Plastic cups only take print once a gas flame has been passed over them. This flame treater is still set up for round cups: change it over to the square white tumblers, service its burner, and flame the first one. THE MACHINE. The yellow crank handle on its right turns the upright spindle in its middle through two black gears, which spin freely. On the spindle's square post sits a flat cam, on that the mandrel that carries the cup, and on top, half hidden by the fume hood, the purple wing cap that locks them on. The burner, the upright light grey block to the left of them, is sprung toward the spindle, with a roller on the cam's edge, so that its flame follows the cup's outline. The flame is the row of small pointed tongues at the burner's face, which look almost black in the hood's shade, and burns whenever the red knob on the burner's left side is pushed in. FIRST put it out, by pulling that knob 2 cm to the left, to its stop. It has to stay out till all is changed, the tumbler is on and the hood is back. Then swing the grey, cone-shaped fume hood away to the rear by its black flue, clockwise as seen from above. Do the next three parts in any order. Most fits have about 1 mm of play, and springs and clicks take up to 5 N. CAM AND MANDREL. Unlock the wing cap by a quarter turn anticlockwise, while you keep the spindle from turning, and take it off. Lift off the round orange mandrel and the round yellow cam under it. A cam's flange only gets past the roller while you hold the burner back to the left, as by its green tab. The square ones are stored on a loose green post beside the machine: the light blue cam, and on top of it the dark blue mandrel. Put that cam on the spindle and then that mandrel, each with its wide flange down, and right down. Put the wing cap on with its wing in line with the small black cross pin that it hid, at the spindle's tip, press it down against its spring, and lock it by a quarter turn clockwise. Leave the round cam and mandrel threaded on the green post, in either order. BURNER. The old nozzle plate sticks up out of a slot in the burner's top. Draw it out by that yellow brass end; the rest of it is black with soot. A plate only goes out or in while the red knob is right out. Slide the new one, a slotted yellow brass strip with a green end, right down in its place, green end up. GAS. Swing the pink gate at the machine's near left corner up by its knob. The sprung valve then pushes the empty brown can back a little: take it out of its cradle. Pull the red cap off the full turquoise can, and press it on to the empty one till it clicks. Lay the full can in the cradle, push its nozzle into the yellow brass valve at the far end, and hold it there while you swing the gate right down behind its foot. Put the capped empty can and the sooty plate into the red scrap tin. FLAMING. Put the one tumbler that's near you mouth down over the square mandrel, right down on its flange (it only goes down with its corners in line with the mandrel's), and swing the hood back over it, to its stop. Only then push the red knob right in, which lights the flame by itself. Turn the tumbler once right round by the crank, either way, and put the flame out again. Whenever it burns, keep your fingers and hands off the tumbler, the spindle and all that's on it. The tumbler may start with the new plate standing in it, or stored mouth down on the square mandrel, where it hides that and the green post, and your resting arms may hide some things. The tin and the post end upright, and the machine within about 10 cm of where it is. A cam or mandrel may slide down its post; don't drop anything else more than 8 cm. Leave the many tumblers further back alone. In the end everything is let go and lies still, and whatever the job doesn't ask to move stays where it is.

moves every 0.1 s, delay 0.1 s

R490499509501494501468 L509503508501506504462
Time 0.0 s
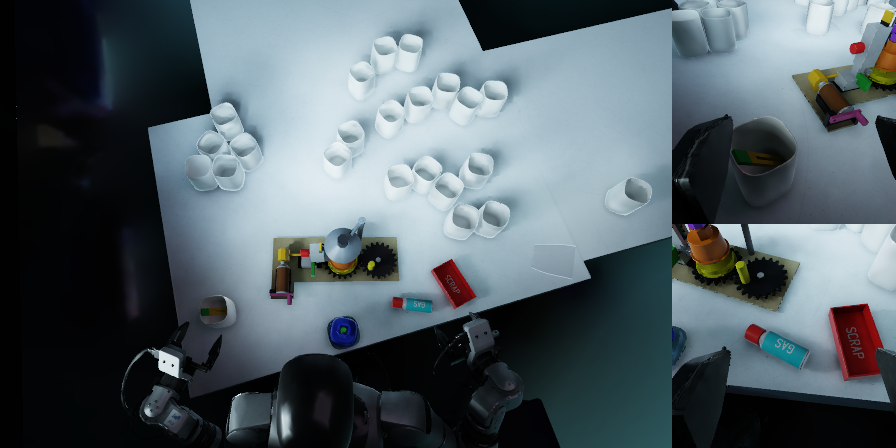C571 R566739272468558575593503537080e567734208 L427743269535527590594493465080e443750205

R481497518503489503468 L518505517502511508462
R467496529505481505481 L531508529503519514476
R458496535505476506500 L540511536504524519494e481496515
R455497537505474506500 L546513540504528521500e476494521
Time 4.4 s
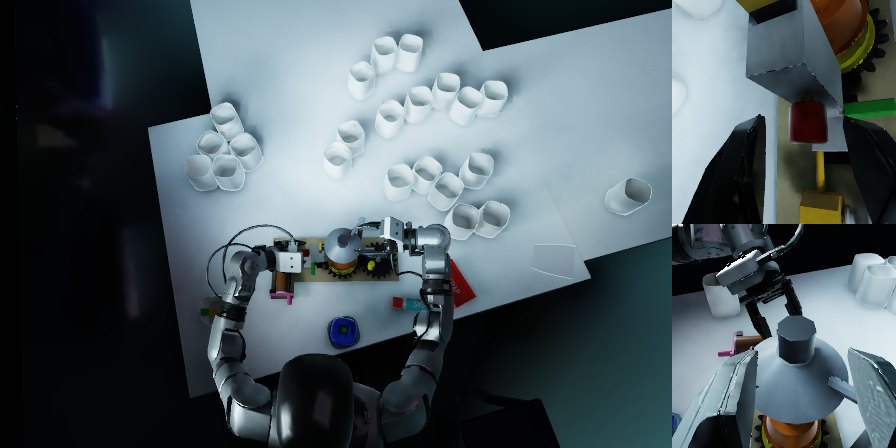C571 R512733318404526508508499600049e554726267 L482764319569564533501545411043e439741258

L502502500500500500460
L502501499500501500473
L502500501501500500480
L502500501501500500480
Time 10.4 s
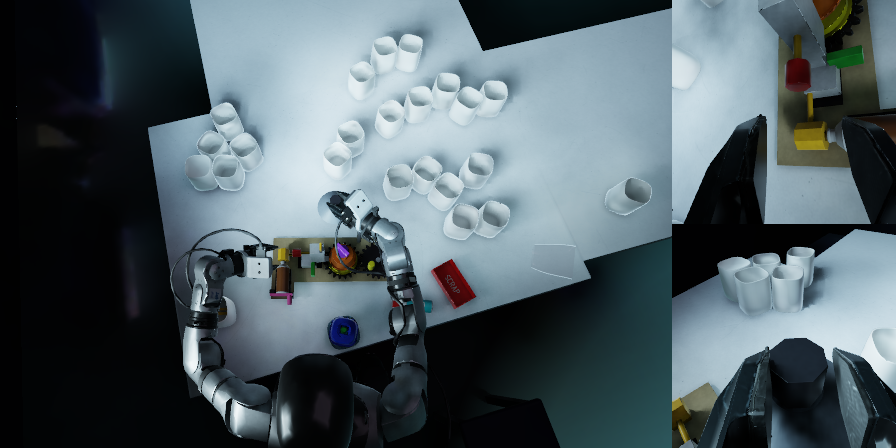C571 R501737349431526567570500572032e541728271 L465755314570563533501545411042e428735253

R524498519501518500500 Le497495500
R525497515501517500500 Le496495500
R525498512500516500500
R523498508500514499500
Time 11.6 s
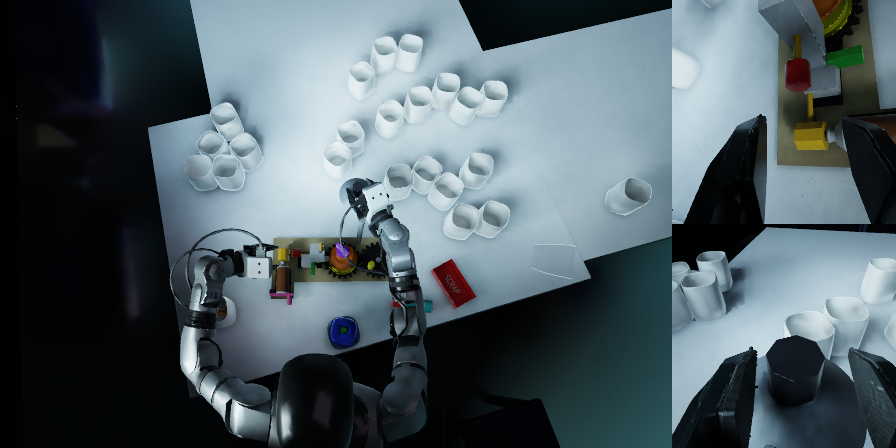C571 R515737354455527585588500547049e543730270 L465755314570563533501545411042e428734253

R506483481
R506483480
R506484480
R503488488
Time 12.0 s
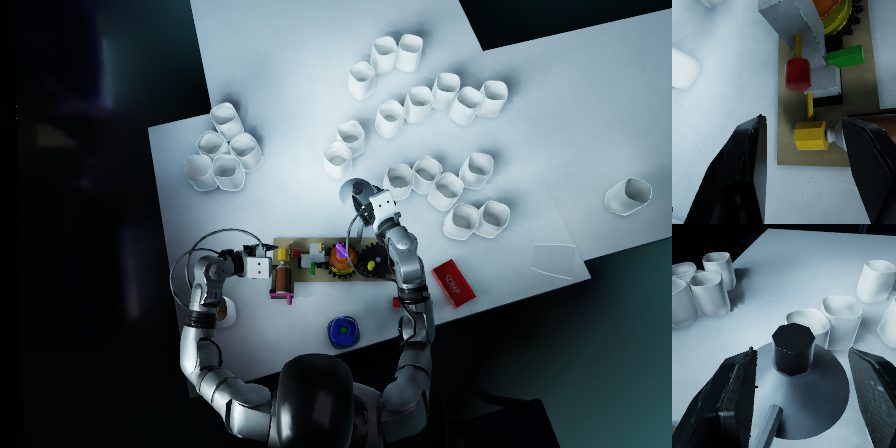C571 R518733349455527585588500547049e546732267 L465755314570563533501545411042e428734253

R501493494
R501498499
R502498500
R502499500
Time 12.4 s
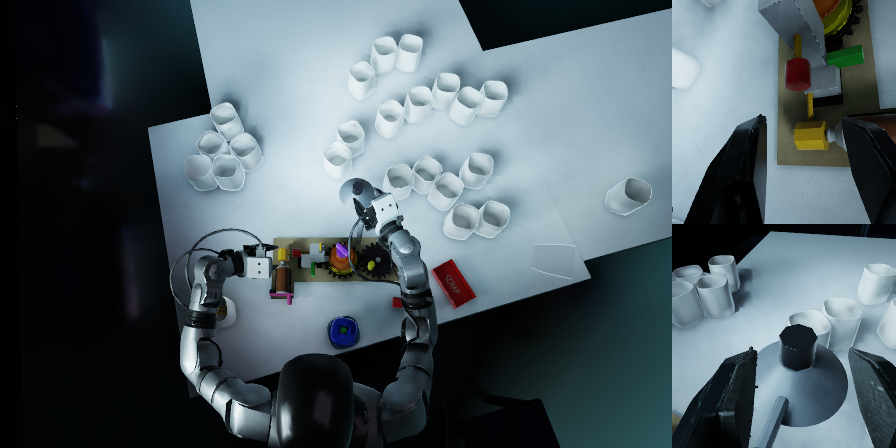C571 R518731346454526585588500548049e548733266 L465755314570563533501545411042e428734253

hold
hold
hold
hold
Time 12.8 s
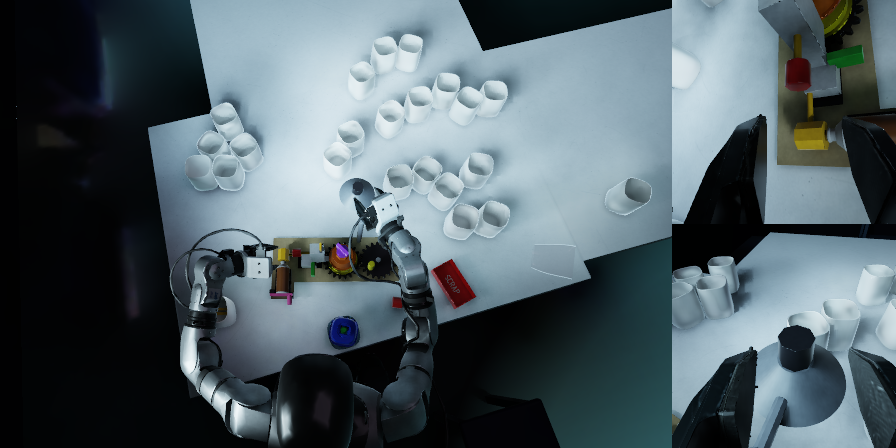C571 R518730346454526585588500547049e548733266 L465755314570563533501545411042e428734253

hold
R495503494499493497487
R489505489497486496487
R483507484496481494492
R479509482496479495500
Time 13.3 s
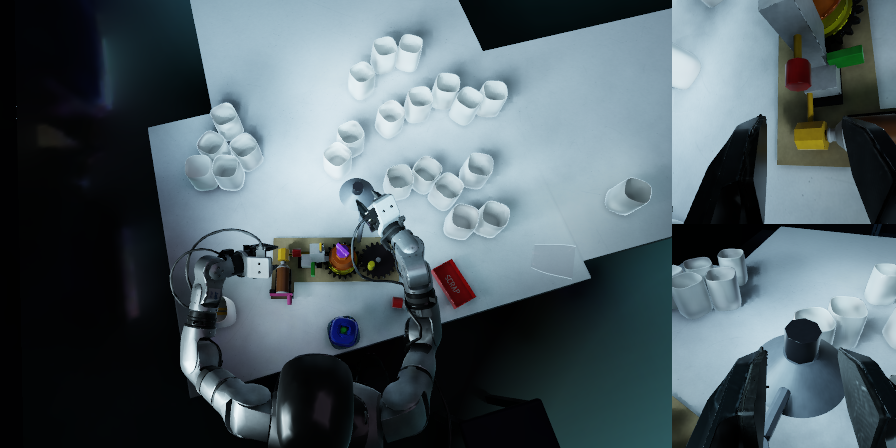C571 R518731344448529580584497555038e550732266 L465755314570563533501545411042e428734253

R476507479497476494500
R474507476496473494500
R473508474496470493500
R473510474495470493500
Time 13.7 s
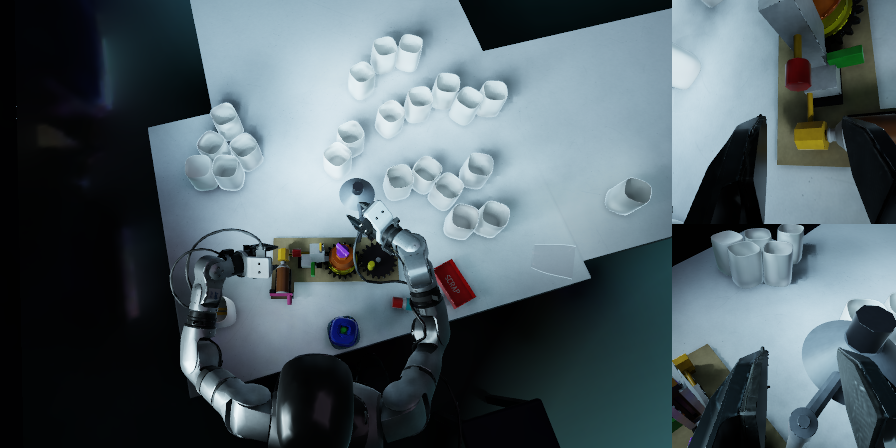C571 R510734336430537561564495577037e553729266 L465755314570563533501545411042e428734253

R476510475495471493500
R479510476495473493500
R481510477496474493500
R482509478496474493500
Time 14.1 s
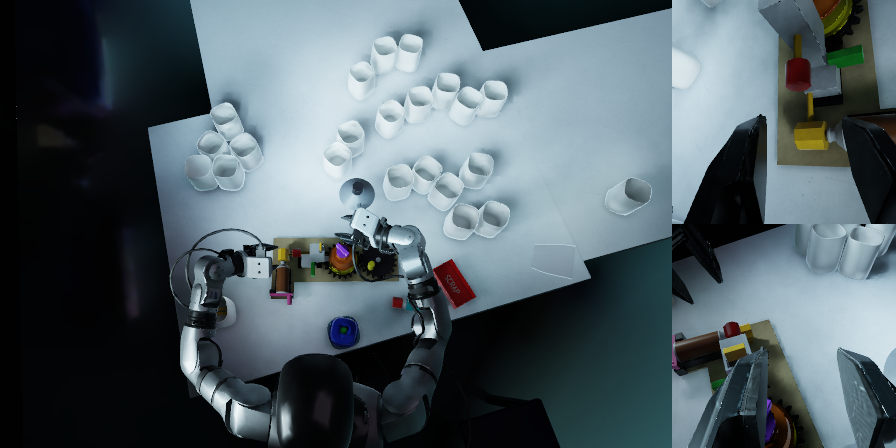C571 R501737326416547527529496596037e552724269 L465755314570563533501545411042e428734253

R481508478496475494500
R483509479496477494500
R491506487498486496500
R497503495499494498500
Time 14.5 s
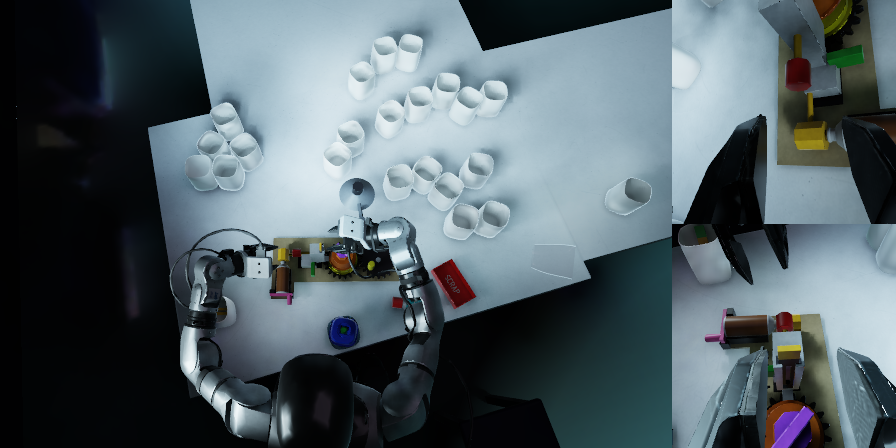C571 R496740319415553504504499600037e548721272 L465755314570563533501545411042e428734253

hold
R499498501
R499497501
R499497501
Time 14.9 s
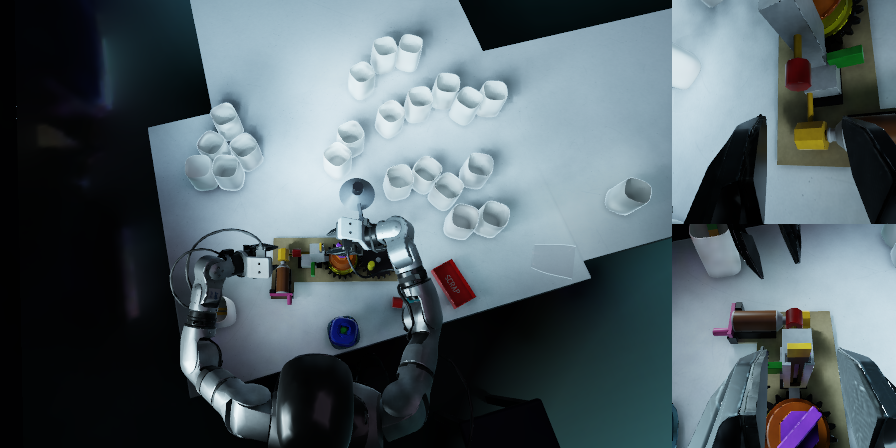C571 R496741318416554501501500600037e547720273 L465755314570563533501545411042e428734253

R499498500
hold
hold
R496504501
R493510501
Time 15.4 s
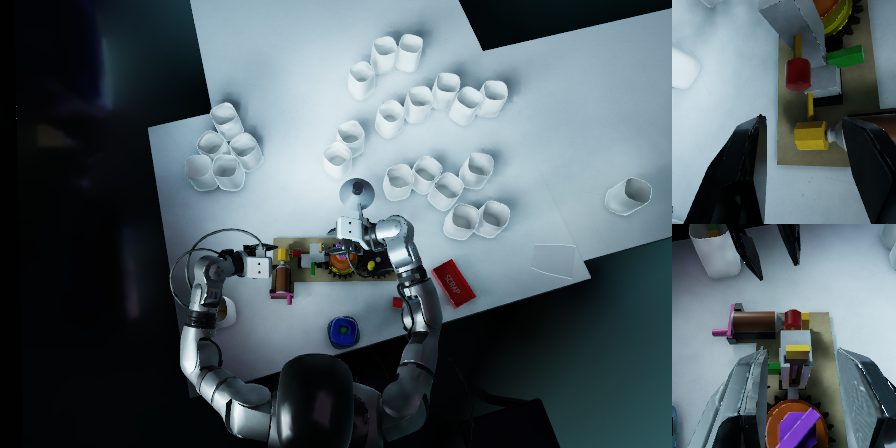C571 R496741318416554501501499600037e547720273 L465755314570563533501545411042e428734253

R492514501
R494516502
R496516501
R496517501
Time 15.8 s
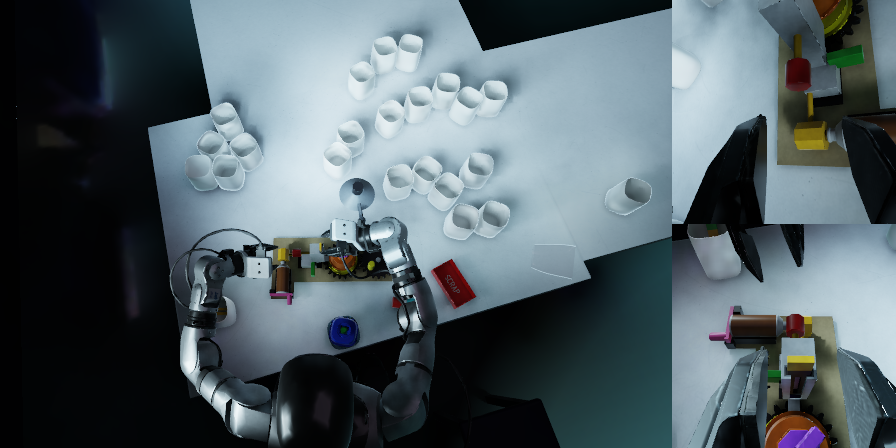C571 R492744318415553500500499600037e544722273 L465755314570563533501545411042e428734253

R495517501
R494518501
R494519500
R497514500500501499463
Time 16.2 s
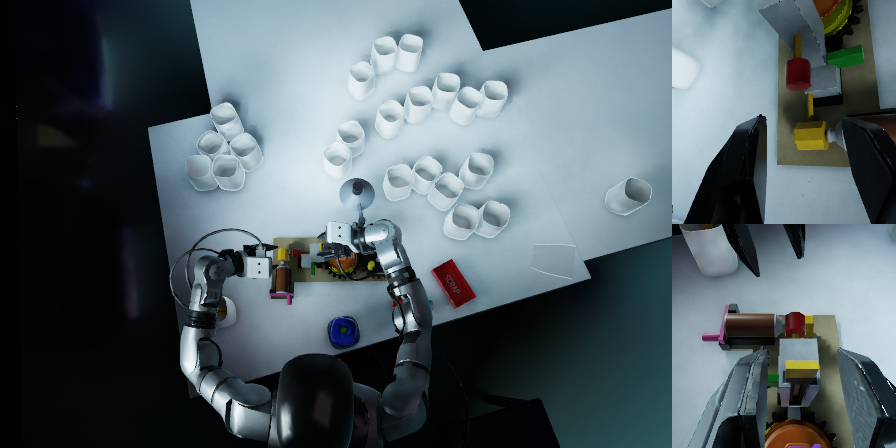C571 R489749318415553500500499600037e542723273 L465755314570563533501545411042e428734253

R500509500500501499464
R501505500500500499478
R501505500499500499484
R501505500499501499484
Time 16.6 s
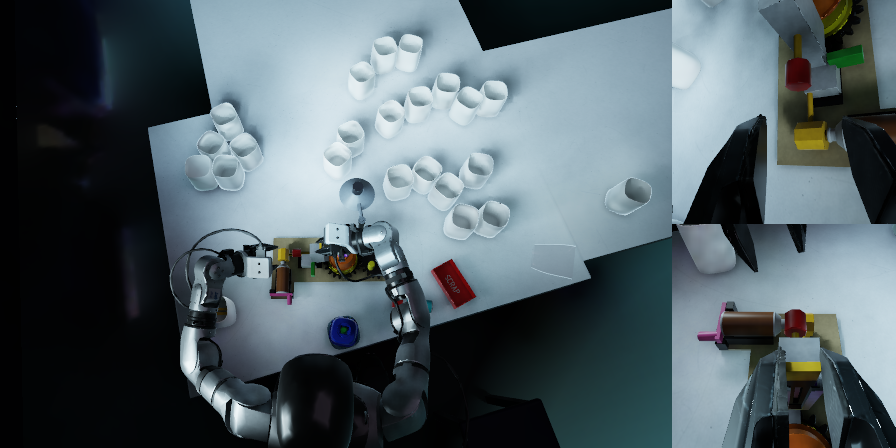C571 R489750318415553500500499600018e541724273 L465755314570563533501545411042e428734253

R501504500499501499484
R501489499
R501474499
R500461498
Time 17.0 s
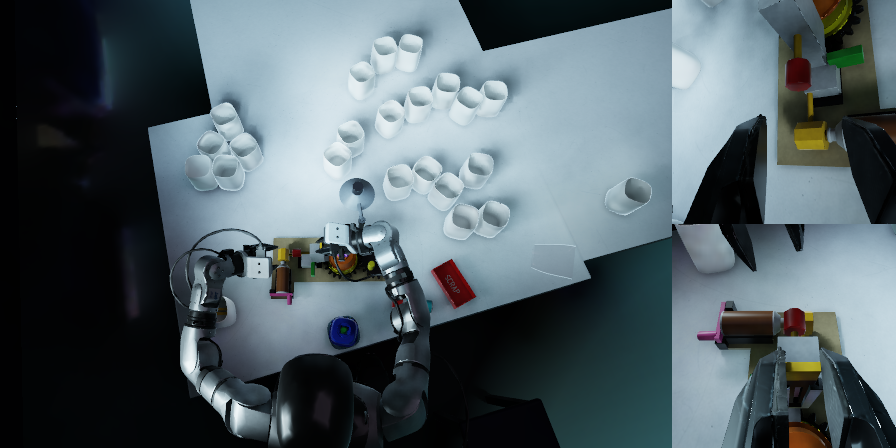C571 R489748318416555501501500600018e542723273 L465755314570563533501545411042e428734253

R501454499
R500452499
R499452499
R500467499
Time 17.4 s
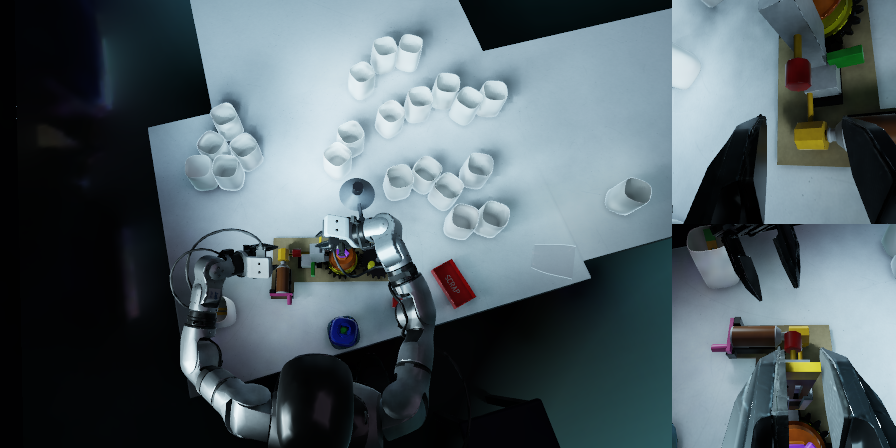C571 R489734318417555501501499600018e543717275 L465755314570563533501545411042e428734253

R500482499
R500492499
R500492500
R500492500
